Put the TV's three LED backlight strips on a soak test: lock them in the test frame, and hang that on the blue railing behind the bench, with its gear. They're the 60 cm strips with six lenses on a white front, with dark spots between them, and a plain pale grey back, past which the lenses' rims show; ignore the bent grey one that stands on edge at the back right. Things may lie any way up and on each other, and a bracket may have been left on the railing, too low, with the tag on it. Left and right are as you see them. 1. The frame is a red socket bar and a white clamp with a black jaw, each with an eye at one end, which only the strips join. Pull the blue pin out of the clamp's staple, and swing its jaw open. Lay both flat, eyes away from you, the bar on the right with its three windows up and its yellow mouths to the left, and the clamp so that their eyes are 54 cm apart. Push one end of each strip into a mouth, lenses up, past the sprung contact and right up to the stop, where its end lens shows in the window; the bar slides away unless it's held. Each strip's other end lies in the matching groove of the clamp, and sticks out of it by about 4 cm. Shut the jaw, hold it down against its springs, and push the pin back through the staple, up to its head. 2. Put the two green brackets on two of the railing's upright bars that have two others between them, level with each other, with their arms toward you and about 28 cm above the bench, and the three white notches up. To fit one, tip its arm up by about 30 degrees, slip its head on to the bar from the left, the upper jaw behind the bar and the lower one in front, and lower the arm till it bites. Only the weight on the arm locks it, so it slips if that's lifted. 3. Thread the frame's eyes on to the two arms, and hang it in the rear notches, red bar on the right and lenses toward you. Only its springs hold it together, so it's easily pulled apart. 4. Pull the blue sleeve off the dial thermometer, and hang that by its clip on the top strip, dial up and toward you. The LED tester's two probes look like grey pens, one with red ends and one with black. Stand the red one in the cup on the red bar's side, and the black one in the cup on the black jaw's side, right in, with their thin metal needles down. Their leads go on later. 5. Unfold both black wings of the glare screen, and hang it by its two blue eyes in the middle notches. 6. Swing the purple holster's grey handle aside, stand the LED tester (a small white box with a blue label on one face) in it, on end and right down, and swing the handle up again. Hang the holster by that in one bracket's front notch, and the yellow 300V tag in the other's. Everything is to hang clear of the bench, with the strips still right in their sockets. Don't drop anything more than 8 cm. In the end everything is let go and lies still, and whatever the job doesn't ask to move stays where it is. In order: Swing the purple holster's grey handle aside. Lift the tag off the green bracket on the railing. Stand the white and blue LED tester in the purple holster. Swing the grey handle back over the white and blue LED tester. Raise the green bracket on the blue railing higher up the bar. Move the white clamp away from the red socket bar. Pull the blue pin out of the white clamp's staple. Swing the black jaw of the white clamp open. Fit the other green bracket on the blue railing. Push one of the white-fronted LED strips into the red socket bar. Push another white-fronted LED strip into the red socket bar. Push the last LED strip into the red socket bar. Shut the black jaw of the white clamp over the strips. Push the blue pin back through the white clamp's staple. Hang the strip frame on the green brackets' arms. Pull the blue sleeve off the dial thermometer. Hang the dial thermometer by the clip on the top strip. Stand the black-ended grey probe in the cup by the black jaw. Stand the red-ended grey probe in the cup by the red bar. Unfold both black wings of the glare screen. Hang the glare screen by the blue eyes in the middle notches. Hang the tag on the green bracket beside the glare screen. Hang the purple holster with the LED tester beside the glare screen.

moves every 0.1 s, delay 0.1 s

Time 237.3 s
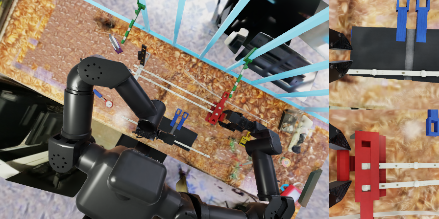C591 R584750230469594516545500589056e588650145 L479735218500600500458500409019e444628276

L496507490
L496508492e503518503
L497507493e501520504
L497507491
